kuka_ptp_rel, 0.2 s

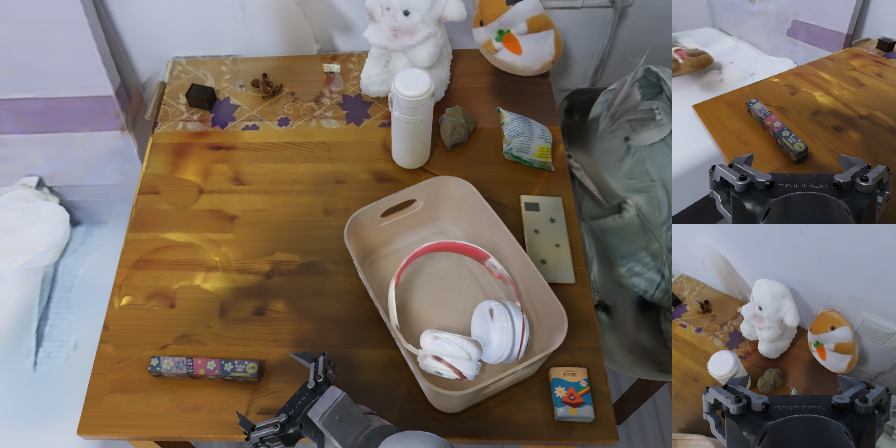R joints -117 -57 66 89 146 -28 22, 665 -216 333, 56 9 -83, 16 -99 -1, 102. L joints 91 -68 -3 -119 -39 10 -70, 380 271 55, 71 44 -55, 53 -85 0, 102. Camera 65 199 878, 53 -10 -84, -29 -95 -8

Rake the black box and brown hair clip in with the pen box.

L: PTP_REL {A1 0.34, A2 -0.61, A3 -0.52, A4 0.13, A5 0.62, A6 0.36, A7 0.70}
